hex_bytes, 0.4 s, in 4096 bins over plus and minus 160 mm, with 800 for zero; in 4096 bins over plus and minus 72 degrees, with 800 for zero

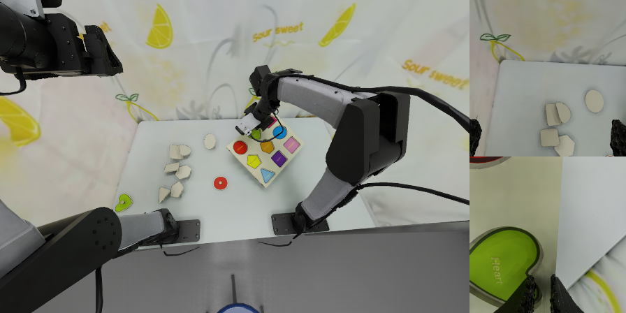R 91 470 409, -16 96 21, -70 -27 66, 14. L -268 167 285, -5 71 70, 99 -2 10, 94. Camera 586, 3 87 49, 100 -3 0

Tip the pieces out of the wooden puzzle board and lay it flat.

79B79AA0D8AC7FA82FFFF800800800800800800000
